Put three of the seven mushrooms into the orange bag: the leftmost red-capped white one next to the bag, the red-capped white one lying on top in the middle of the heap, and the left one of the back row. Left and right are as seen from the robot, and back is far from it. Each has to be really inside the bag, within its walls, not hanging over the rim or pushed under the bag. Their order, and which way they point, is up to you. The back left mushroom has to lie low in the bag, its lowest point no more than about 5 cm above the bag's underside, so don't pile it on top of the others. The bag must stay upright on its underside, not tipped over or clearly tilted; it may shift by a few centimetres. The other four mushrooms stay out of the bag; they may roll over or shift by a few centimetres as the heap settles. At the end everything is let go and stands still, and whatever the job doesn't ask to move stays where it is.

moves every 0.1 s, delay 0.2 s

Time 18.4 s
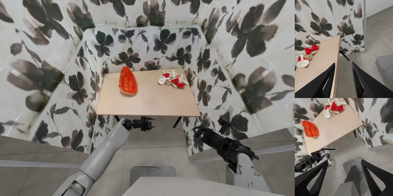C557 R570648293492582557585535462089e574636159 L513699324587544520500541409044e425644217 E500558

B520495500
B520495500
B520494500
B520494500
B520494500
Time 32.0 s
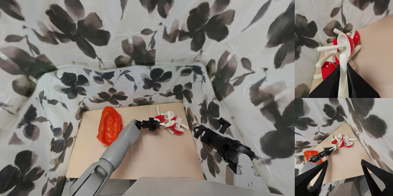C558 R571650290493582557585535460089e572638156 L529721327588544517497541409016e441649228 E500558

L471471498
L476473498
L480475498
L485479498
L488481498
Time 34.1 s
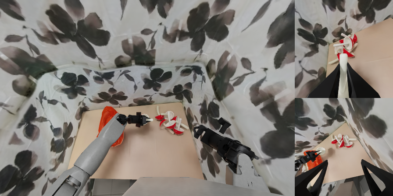C558 R571650290493582557585535460089e572638156 L504697328587548514493540408016e418643222 E500558

L477494506500502503490
L471496506499503503490
L464496508499503504490
L471496509501502504490
L471497509501502504490
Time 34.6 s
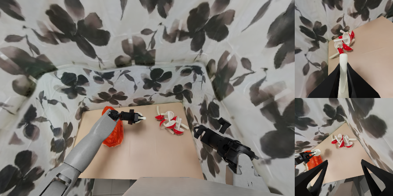C558 R571650290493582557585535460089e572638156 L491693329585552508486537408016e411639224 E500558

L469499507499503504490
L464499507499504504490
L473499507500502504490
L471498508500502504490
L469499507499503504490
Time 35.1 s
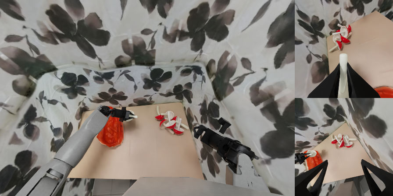C558 R571650290493582557585535460089e572638156 L476693332581558504480535409016e404634228 E500558

L464497509499504504490
L473498509500502504490
L472498508500502504490
L469499507500503504490
L463498508499503504490
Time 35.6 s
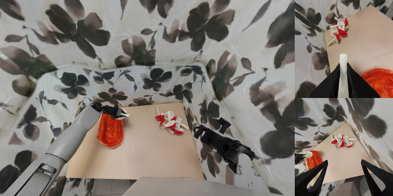C558 R571650290493582557585535460089e572638156 L461693335577563499473531409016e399630232 E500558

L473498508500502503490
L472498508500502504490
L469499507500503504490
L463497509500503504490
L473497508
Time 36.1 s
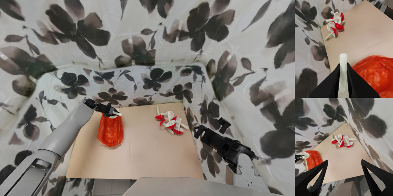C558 R571650290493582557585535460089e572638156 L447693337573568495467528410016e396626236 E500558

L479511506499501503490
L483524505499502503490
L486527505499503503490
L494530503
L499532503
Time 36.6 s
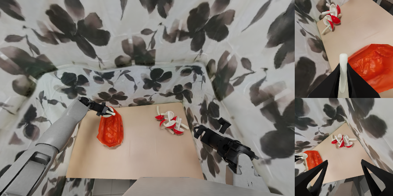C558 R571650290493582557585535460089e572638156 L434699340569572491463525411016e396625241 E500558

L504531503
L505524501
L504519502
L502516503
L502513504
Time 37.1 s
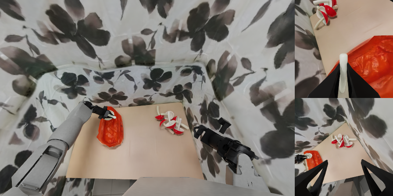C558 R571650290493582557585535460089e572638156 L433713340568572490462524411016e403628247 E500558

L502511503
L504509502
L504507502
L503507502
L502507501
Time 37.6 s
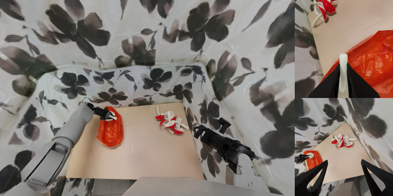C558 R571650290493582557585535460089e572638156 L433719340568572490462524411016e407629250 E500558

L502507501e501497507
L503505501e500496506
L500500503
L499496505
L499496504
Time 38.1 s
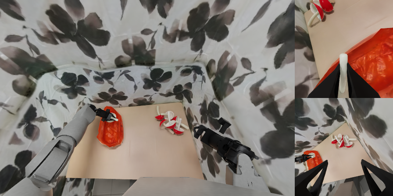C558 R571650290493582557585535460089e572638156 L434724339568572489460524411016e409629252 E500558

L499498502
L499499502
L500498502
L501498501
hold
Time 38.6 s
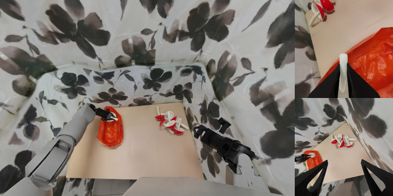C558 R571650290493582557585535460089e572638156 L434723340568572490461524411016e409629253 E500558

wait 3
L500500500500500501523
L499499500500500501523
L500499500500500500521
L499500499500500500505
hold
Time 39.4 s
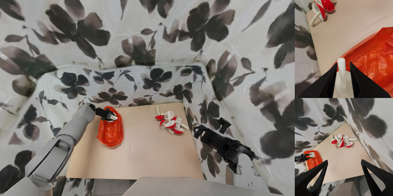C558 R571650290493582557585535460089e572638156 L434723341568572490461525411035e409629253 E500558

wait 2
L498490500
L496481501
L492473501
L489470501
L489472500
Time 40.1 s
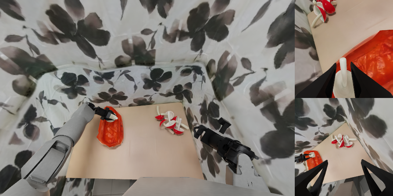C558 R571650290493582557585535460089e572638156 L433719341568572490461525411037e406628251 E500558

L491476499
L493480498
L495482498
L496490499
L498497499
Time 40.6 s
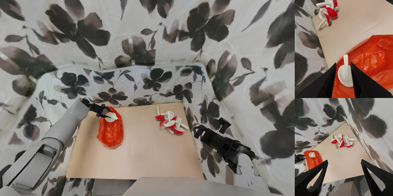C558 R571650290493582557585535460089e572638156 L430706342568573490461525411037e398624247 E500558

hold
hold
hold
L509491500500502501507
L517482502501504502507
L529487506504507504500
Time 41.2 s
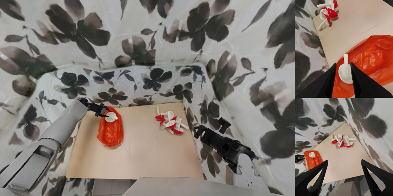C558 R571650290493582557585535460089e572638156 L429704342568573490461525411039e397623246 E500558

L534498508506508505500
L538505508507508505500
L528502505504505502500
L528502505504506503500
L531504508506508505500
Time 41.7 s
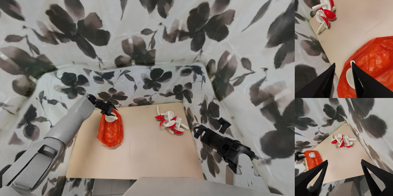C558 R571650290493582557585535460089e572638156 L442703344561578489450527418043e399624247 E500558

L532504511507509506500
L539503510508510505500
L542504510508511506500
L533503508507509505500e511500512
L534503509507509504500e510499514
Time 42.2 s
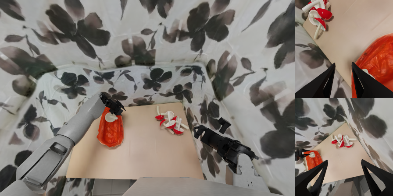C558 R571650290493582557585535460089e572638156 L455707346551585489436529429043e405627250 E500558

L533503511508510506500
L525501511507508506500
L533500511507508505500
L535505509508510507500
L529504507507509505500
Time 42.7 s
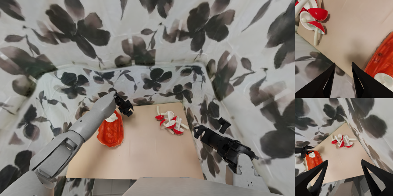C558 R571650290493582557585535460089e572638156 L470710349540591492423529444043e411628256 E500558

L535501507507509503500e513498515
L535503509508511506500e515497517
L524501511507509507500
L532499513507508504500
L536502511508509505500
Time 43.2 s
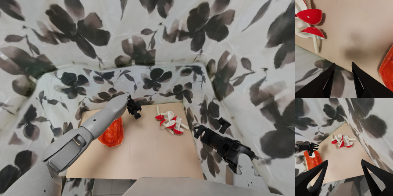C558 R571650290493582557585535460089e572638156 L484714351528596497411525462043e418629261 E500558

L529505508507508506500
L535503507506508504500e519497516
L535504509507510506500e522495518
L530502512507509507500
L535499514507508504500
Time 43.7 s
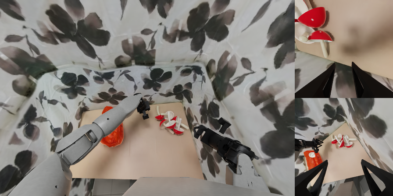C558 R571650290493582557585535460089e572638156 L499718353520598505405521478043e428630267 E500558

L538502512507508504500
L535505509506508505500
L528502506504505503500
L521503505503504502500
L516505506503503502500
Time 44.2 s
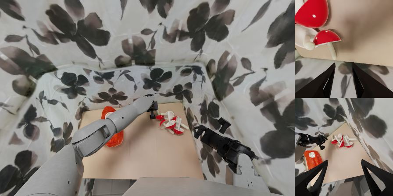C558 R571650290493582557585535460089e572638156 L514720358512598513401513493043e440629273 E500558

L511506507503503503500
L512505505502503502500e512495508
L513502504
L511500505502502500500
L508500505
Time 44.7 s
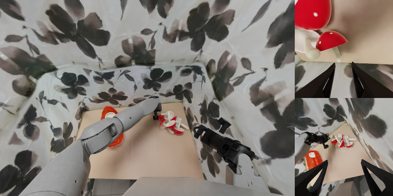C558 R571650290493582557585535460089e572638156 L519724359509598517400509499043e447629275 E500558

L506501505502501501500
L507502503
L508501502501502501500
L507499502
L503497503
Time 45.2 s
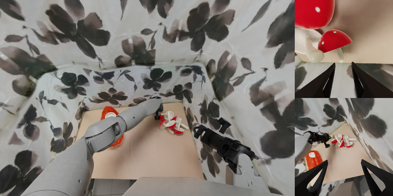C558 R571650290493582557585535460089e572638156 L523726360508598518400509501043e450628276 E500558

L501497503
L500498502
L500498502
L500498501
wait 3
L502509503500499497500
L503518505500499495500
L500521505500498497500
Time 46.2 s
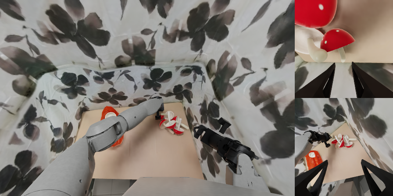C558 R571650290493582557585535460089e572638156 L524726361510598519400510502043e452628277 E500558

L501512502
L504508502501499499500
L503508503
L504508502500500499500
L502507502
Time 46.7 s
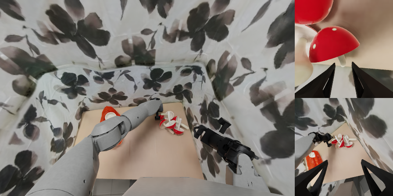C558 R571650290493582557585535460089e572638156 L524733363514597519401514500043e457628277 E500558

L502506503
L502506503500500499500
L503506502
L501505501
L501502501500499500460
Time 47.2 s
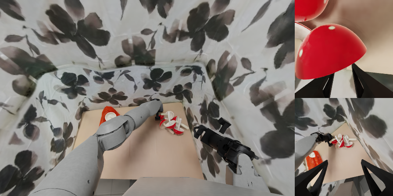C558 R571650290493582557585535460089e572638156 L525737364515597519401516500043e462628278 E500558

L502500500500499500460
L501499500501500500470
L501499500501500500484
L499500500500500500484
L499500500500499500484
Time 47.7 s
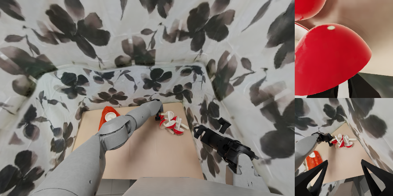C558 R571650290493582557585535460089e572638156 L526739364515597519401516500017e464628278 E500558

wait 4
L493497497500500499490
L485494494
L472490491
L462488490
L462479490
L467471491
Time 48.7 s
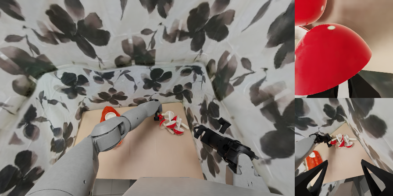C558 R571650290493582557585535460089e572638156 L521735362516597521401516501017e454629276 E500558

L481467494
L487469496
L493473497
L495477496
L495487498
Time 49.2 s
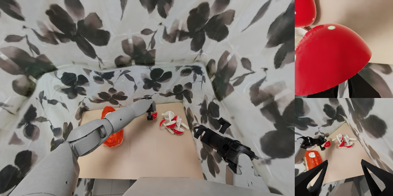C558 R571650290493582557585535460089e572638156 L509722360515597521401515499017e434628273 E500558

L497495499
hold
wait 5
L487497493499500502490
L473496486498499504490
L472497488499499503490
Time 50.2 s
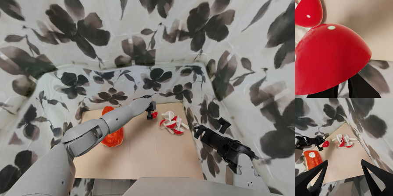C558 R571650290493582557585535460089e572638156 L508717358515597520401516500017e430627272 E500558

L470498488499498504490
L470495485498498505490
L470494481498497505490
L479496489499498503490
L476497489499498504490
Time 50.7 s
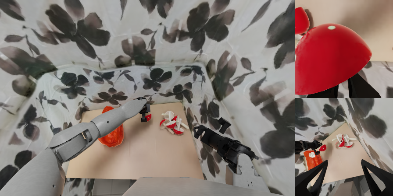C558 R571650290493582557585535460089e572638156 L494716352507598517400508497017e420626268 E500558

L473495486498497505490
L469493483498497506490
L476497489499498504490
L475497489499498505490
L472495486498497506490
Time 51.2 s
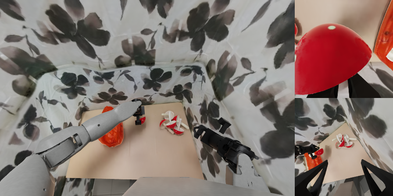C558 R571650290493582557585535460089e572638156 L481714345498599514400499493017e411624263 E500558

L470493482497496507490
L477496489499497505490
L475496489499497505490
L472495486498497506490
L468494483497497507490
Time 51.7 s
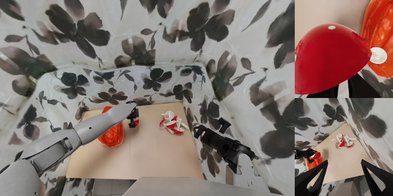C558 R571650290493582557585535460089e572638156 L468712339487599510401489488017e404622259 E500558

L476496489499497505490
L476496489499497505490
L473495486498497506490
L469494483497497507490
L476496488499497505490
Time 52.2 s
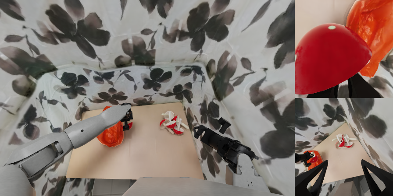C558 R571650290493582557585535460089e572638156 L455711332477597506404478484017e397619255 E500558

L475496488499497505490
L473495485498497506490
L468494482497497507490
L476496488499498505490
L475498488499498505490
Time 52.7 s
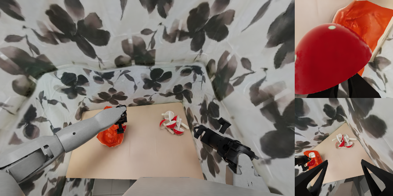C558 R571650290493582557585535460089e572638156 L442708325467595501407468481017e391616251 E500558

L472498485498497505490
L468497482498497506490
L476498487499498504490
L477508488499498504490
L477517487498498505490
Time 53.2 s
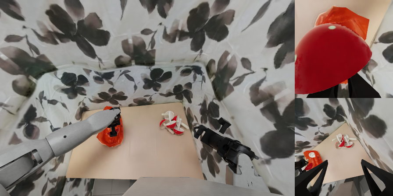C558 R571650290493582557585535460089e572638156 L429707319459591497411460478017e386612247 E500558

L476522484498498505490
L482530487498498504490
L493534493
L499533498
L505525498500500501490
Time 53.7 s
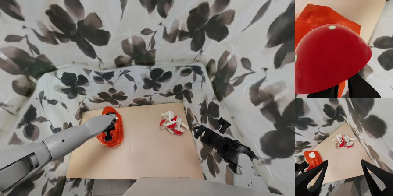C558 R571650290493582557585535460089e572638156 L417717314454588493415453476017e385612244 E500558

L505520499
L503517500
L503515501
L501513500
L502511500
